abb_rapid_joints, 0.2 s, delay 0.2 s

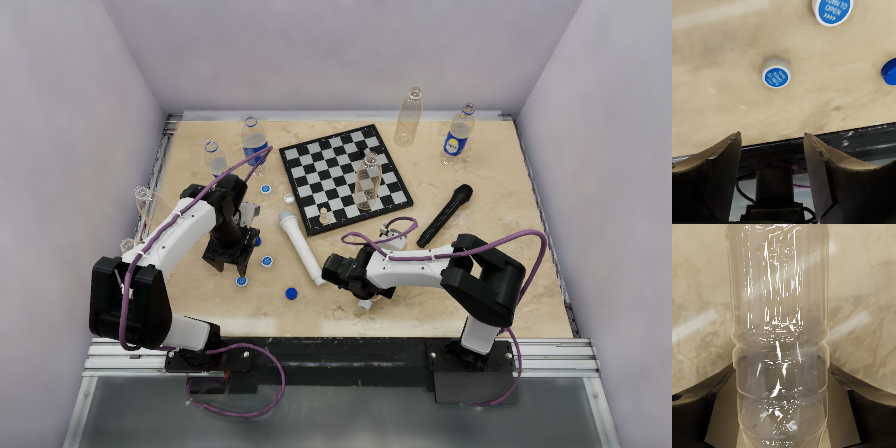R joints 64 100 54 -48 43 94, 194 -102 28, 58 -34 -74, -47 -88 4, 55. L joints -14 81 57 -65 0 0, 188 257 95, -2 0 -100, -23 -97 1, 53. Camera -161 1 968, 47 1 -88, 0 -100 -1
T_ROB_R: MoveAbsJ [64.2,100.3,53.9,-47.9,42.7,93.6], vmax, fine, tool0;
T_ROB_R: g_MoveTo 54.8;
T_ROB_L: MoveAbsJ [-13.8,81.4,56.6,-65.2,0.2,-0.4], vmax, fine, tool0;
T_ROB_L: g_MoveTo 52.7;

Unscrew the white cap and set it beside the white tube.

T_ROB_R: MoveAbsJ [63.4,97.6,55.9,-49.8,41.6,92.4], vmax, fine, tool0;
T_ROB_R: g_MoveTo 14.6;
T_ROB_L: MoveAbsJ [-23.0,79.3,58.7,-63.0,-1.9,1.7], vmax, fine, tool0;
T_ROB_L: g_MoveTo 53.5;
